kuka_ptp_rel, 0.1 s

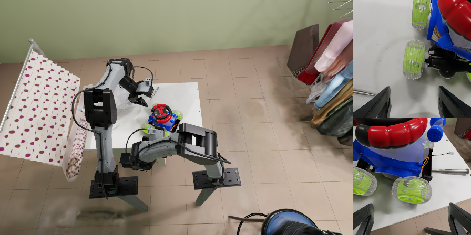R joints 80 106 64 -66 52 105, 176 3 87, 75 -32 -58, -32 -94 10, 88. L joints -9 130 112 -80 36 102, 393 66 94, -20 -57 -80, -95 32 0, 56. Camera -196 -41 941, 49 -3 -87, -8 -100 -1

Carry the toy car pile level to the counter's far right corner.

R: PTP_REL {A1 -0.56, A2 0.68, A3 -0.24, A4 0.75, A5 0.13, A6 0.57}
R: GRIP(87.8)
L: PTP_REL {A1 -0.45, A2 0.45, A3 0.17, A4 -0.09, A5 -0.08, A6 0.40}
L: GRIP(55.5)
